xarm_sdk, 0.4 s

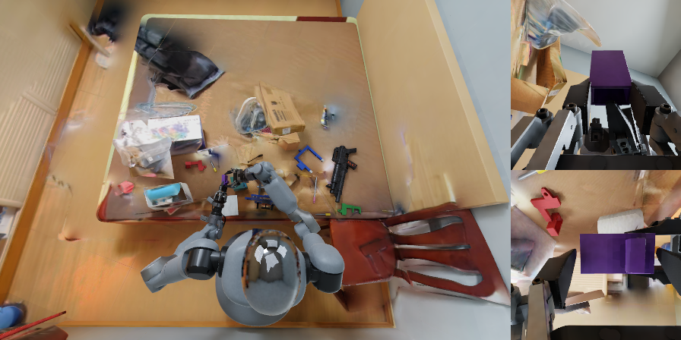R 409 237 215, -5 75 -66, -99 -10 -4, 74. L 389 241 209, 98 -14 13, -7 38 92, 34. Camera 68 44 1454, 32 2 -95, 8 -100 1
right.set_servo_cartesian([408.5, 236.6, 214.6, -176.5, 48.9, -81.8])
right.set_gripper_position(640)
left.set_servo_cartesian([388.8, 241.3, 209.3, 81.8, 21.2, 78.7])
left.set_gripper_position(291)

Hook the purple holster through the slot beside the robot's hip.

right.set_servo_cartesian([409.0, 221.8, 226.5, -176.4, 48.9, -81.7])
right.set_gripper_position(645)
left.set_servo_cartesian([388.7, 241.6, 208.8, 81.9, 21.1, 78.8])
left.set_gripper_position(0)
